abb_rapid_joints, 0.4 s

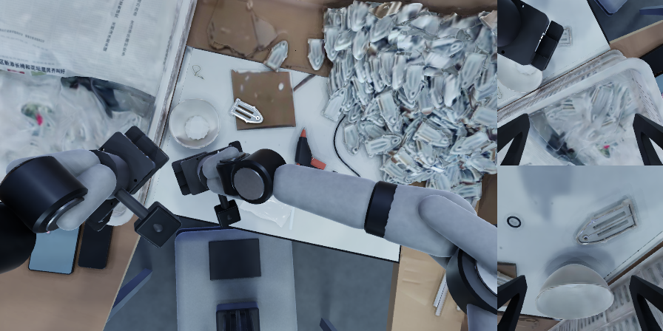R joints -74 22 -92 -94 -52 -22 -45, 397 49 90, 25 15 -96, -29 96 8, 88. L joints -45 78 -35 -142 -10 3 -89, 360 157 263, 2 -2 -100, -69 73 -3, 89. Camera 322 9 769, 10 -6 -99, -6 -100 6
T_ROB_R: MoveAbsJ [-73.5,21.7,-91.6,-93.8,-51.9,-21.7,-44.7], vmax, fine, tool0;
T_ROB_R: g_MoveTo 88.3;
T_ROB_L: MoveAbsJ [-44.7,78.5,-35.1,-141.8,-9.7,2.6,-88.6], vmax, fine, tool0;
T_ROB_L: g_MoveTo 89.3;

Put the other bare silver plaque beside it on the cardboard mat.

T_ROB_R: MoveAbsJ [-73.8,19.5,-96.9,-95.0,-79.4,-26.7,-27.8], vmax, fine, tool0;
T_ROB_R: g_MoveTo 89.8;
T_ROB_L: g_MoveTo 89.2;
